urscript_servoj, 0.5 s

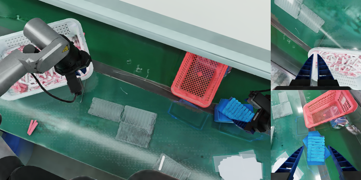R joints -46 -43 19 -54 98 -76 11, 480 -226 96, 16 57 -81, 96 -27 0, 85. L joints -38 70 -34 -87 -101 -75 31, 403 356 122, 9 -12 -99, -65 75 -15, 13. Camera 109 32 1129, 28 11 -95, 36 -93 0
servoj([-0.7967, -0.7437, 0.3240, -0.9356, 1.7063, -1.3313, 0.1908]) # right
rq_move(43) # right
servoj([-0.6555, 1.2256, -0.5991, -1.5225, -1.7704, -1.3110, 0.5424]) # left
rq_move(223) # left

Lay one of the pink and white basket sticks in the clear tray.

rq_move(40) # right
servoj([-0.6284, 1.1549, -0.6768, -1.2898, -2.0051, -1.1509, 0.5985]) # left
rq_move(220) # left
